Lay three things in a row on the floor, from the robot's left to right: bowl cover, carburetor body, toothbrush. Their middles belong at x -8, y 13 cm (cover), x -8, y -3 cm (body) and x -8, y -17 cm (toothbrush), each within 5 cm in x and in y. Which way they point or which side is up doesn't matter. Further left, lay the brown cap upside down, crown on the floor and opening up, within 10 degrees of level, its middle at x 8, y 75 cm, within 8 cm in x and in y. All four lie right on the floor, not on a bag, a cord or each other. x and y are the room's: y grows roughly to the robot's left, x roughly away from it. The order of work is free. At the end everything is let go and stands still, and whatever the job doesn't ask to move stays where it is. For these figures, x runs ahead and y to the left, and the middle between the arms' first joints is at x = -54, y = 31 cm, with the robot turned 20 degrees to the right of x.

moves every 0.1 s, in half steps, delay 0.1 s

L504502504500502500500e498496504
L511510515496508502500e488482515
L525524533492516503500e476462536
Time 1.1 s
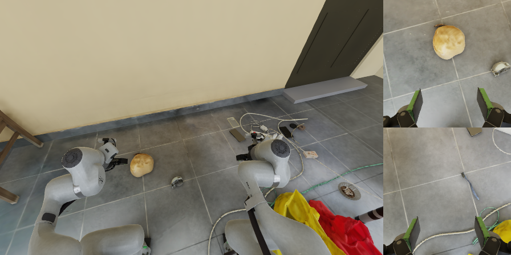C545 R581691376498589546600498508088e576646226 L400688366497588548600500507087e428644218

L545542553487528507500e462440561
L567558577483538510500e449416591
L587576593479548512500e441400625
L604594605475556514500e442392657
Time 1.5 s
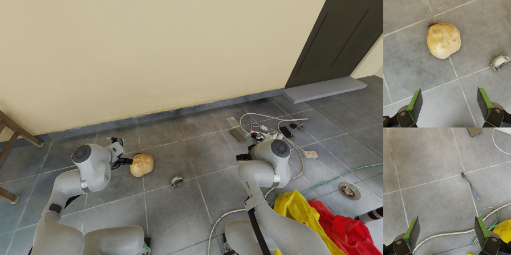C545 R581691376498589546600498508088e576646226 L407695371499590543600503495087e425639224

L622610609472562515500e451392688
L636628604470568517500e465400712
L649644595470570517500e486416726
L659660578470572517500e507438734
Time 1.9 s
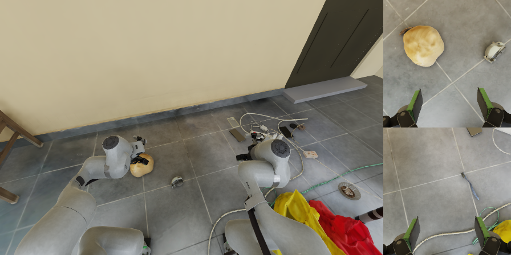C545 R581691376498589546600498508088e576646226 L428715384505596529591508459087e418625250

L663670560472572517500e529460732
L663674540472572515500e547484720
L655672519475568514500e562504703
L642664504479564512500e571518680
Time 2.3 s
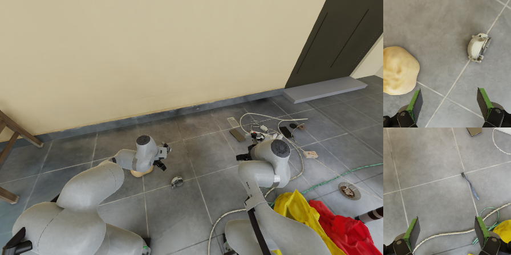C545 R581691376498589546600498508088e576646226 L453742387504599512570506428087e422619279

L623650492481558510500e571530652
L602628486485548509500e566534621
L578598488489538507500e555532590
L549562497494528503500e540524558
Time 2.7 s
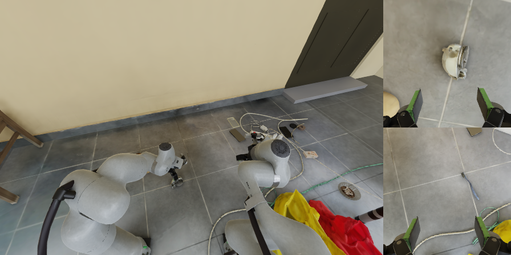C545 R581691376498589546600498508088e576646226 L469762383502600502551501414087e430622298

L523530506498518502500e521514530
L505506515502510500500
L496494516
L497490514
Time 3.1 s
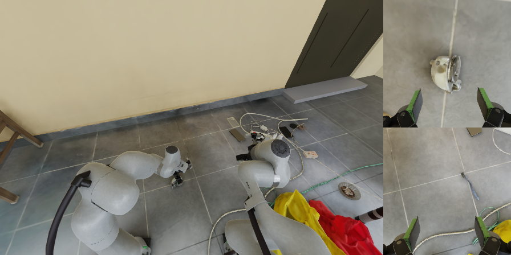C545 R581691376498589546600498508088e576646226 L474769382500600499543499410087e434625305

L497492512
L497492510
L497494508
L498494504
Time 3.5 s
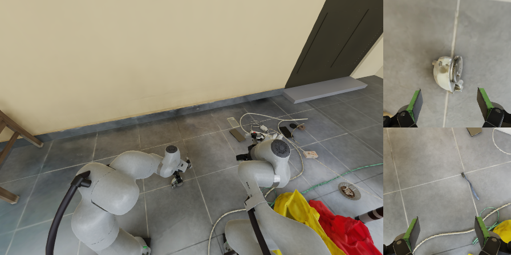C545 R581691376498589546600498508088e576646226 L474768383501600500542500409087e434625305

L498496502
hold
hold
L500496498
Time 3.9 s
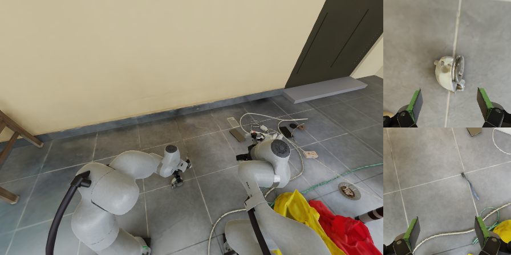C545 R581691376498589546600498508088e576646226 L474768384501600500542500409087e434625305

L500496498
L500496498
L500496498
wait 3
L498500496
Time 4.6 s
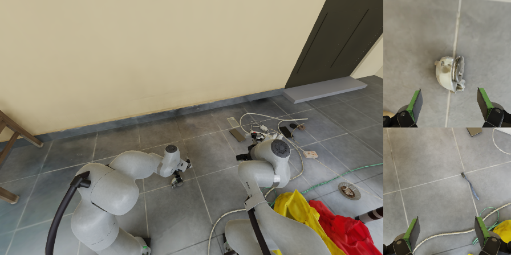C545 R581691376498589546600498508088e576646226 L474767384501600501542500409087e435625306

L498502496
L498502496
L498530496498498502500
L500554496498496502500
L500572498
L504572502
L506574505500494500500
L505566507500494500500
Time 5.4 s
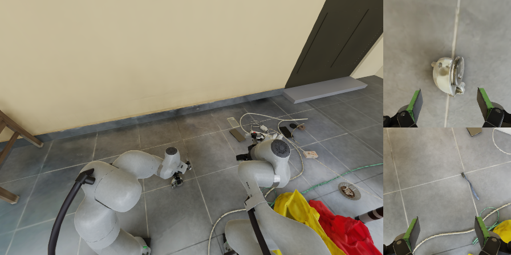C545 R581691376498589546600498508088e576646226 L473774383500600500542500409087e436626309

L507558509500494500500
L507550509500494500500
L507544509500494500500
L509536511502494500500
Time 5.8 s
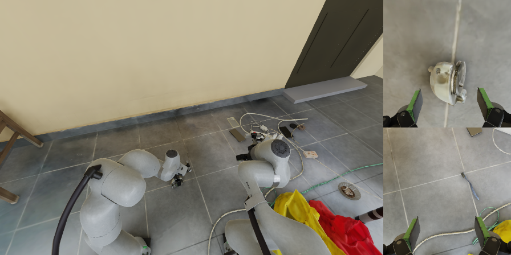C545 R581691376498589546600498508088e576646226 L473779382500600500542500409087e438628312

L509536511502494500500
L509536511
L507540511
L505538511
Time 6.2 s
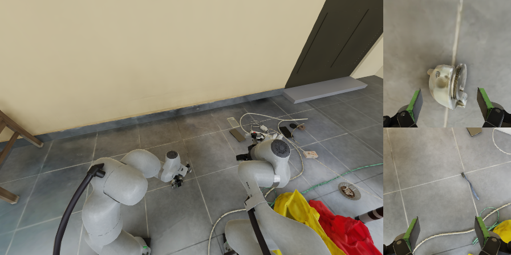C545 R581691376498589546600498508088e576646226 L473781382500600500543500410087e439629314

L505534511
L507528511
L507524511
L507522511
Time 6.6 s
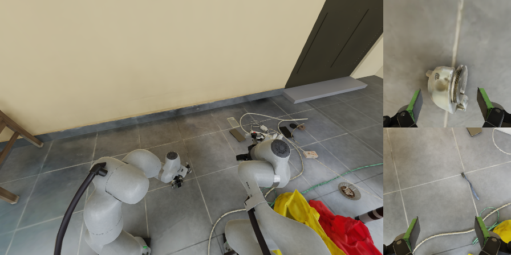C545 R581691376498589546600498508088e576646226 L473783382500600500543500410087e440631315

L507520511500496500460
L507516509500498500460
L505510507500500500460
L504504502500500500460
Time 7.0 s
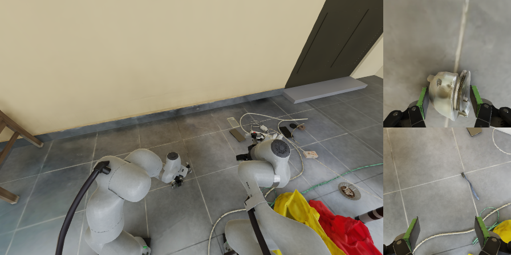C545 R581691376498589546600498508088e576646226 L474785384500600501544501410063e441632317

L500502498498500500460
L498502496498500500460
L498502496498500500460
L498502496
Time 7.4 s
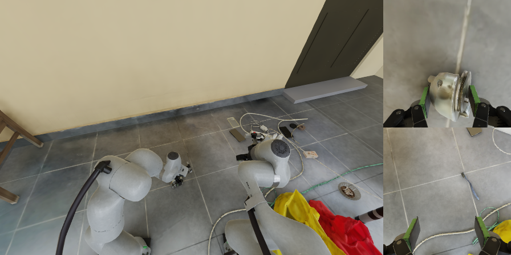C545 R581691376498589546600498508088e576646226 L474785384500600501544501410063e441632317

L498502496
L498502496
L498502496
L498502496
L498502496
L498502496
L498502496
L498502496
L498502496
L498502496
L498502496
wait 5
L502476500
L506450505
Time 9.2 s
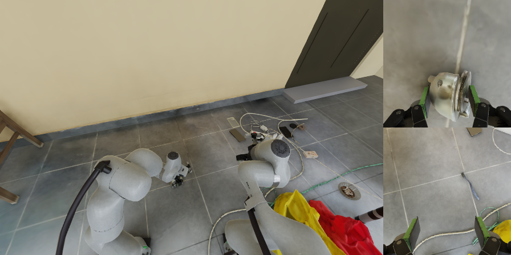C545 R581691376498589546600498508088e576646226 L474785384500600500545500410063e441632317

L509418511
L514386519
L514390521506500497490
L510408517508500497490
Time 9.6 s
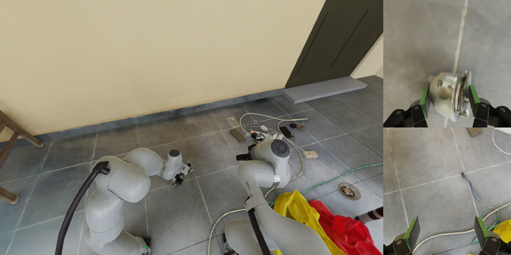C545 R581691376498589546600498508088e576646226 L475780385499600497544498410063e440631315

L505434509506500497490
L504454504506500497490
L502462504506500497490
L504464504506500497490
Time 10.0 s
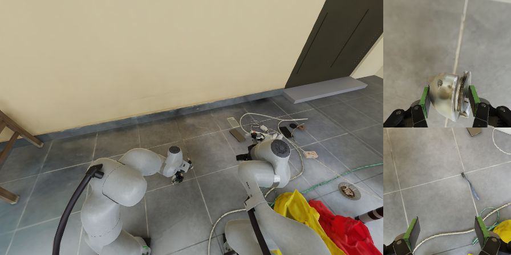C545 R581691376498589546600498508088e576646226 L476776385499600497544498410063e438629312

L502464504506500497490
L502470502
L498480496
L497492494
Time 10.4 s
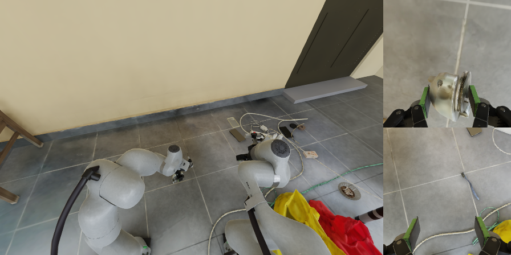C545 R581691376498589546600498508088e576646226 L476771387500600500544500410063e437627310

L497500494
L498506498
L502506502
L504504504
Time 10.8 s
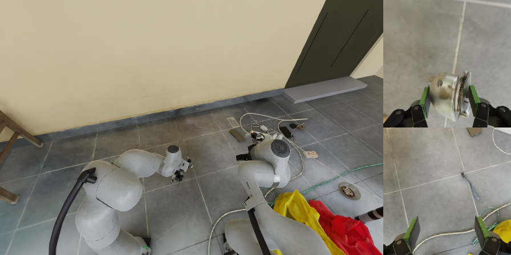C545 R581691376498589546600498508088e576646226 L476771385500600500545500410063e436626308

L503504506
L503504506
L503504506
L503504506
L503504506
L503504506
L521508528500486500490
L537512552500474500490
L553516572500462502490
L562522583498456502490
